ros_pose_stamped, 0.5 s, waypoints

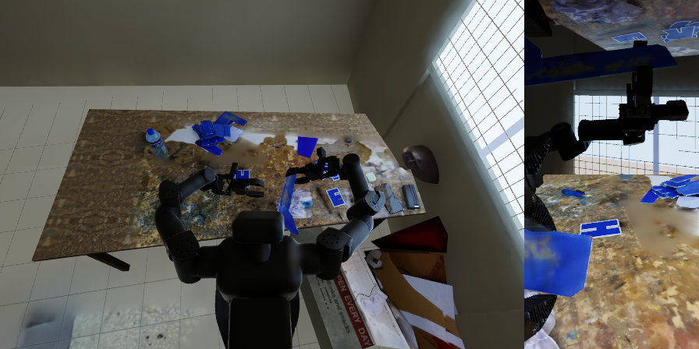R 503 -189 118, 12 73 -68, -15 -66 -74, 71. L 406 -51 176, -16 -99 1, 0 1 100, 105. Camera -195 14 1384, 50 -3 -87, -3 -100 2
right_pose: {position: {x: 0.5033, y: -0.1890, z: 0.1183}, orientation: {x: -0.911, y: 0.092, z: -0.028, w: 0.401}}
right_gripper: {position: 0.0711}
left_pose: {position: {x: 0.4055, y: -0.0514, z: 0.1760}, orientation: {x: 0.703, y: -0.058, z: -0.056, w: 0.707}}
left_gripper: {position: 0.1052}

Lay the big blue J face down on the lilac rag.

right_pose: {position: {x: 0.5168, y: -0.2096, z: 0.1063}, orientation: {x: -0.952, y: 0.101, z: -0.021, w: 0.287}}
right_gripper: {position: 0.0498}
left_pose: {position: {x: 0.4074, y: -0.0373, z: 0.1785}, orientation: {x: 0.703, y: -0.058, z: -0.057, w: 0.707}}
